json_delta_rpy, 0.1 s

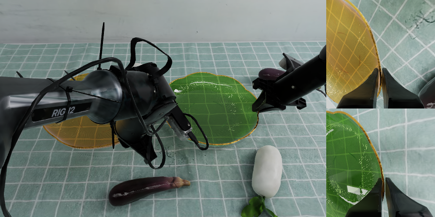R 481 -188 37, 27 45 -85, -2 -88 -47, 4. L 353 128 74, 34 29 -89, -71 -55 -45, 4. Camera 1 46 521, 70 0 -71, 0 -100 -1

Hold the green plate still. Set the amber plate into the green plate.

{"right": {"grip": 0.00}, "left": {"position": {"x": 0.5, "y": 0.3, "z": 0.7}, "grip": 0.00}}
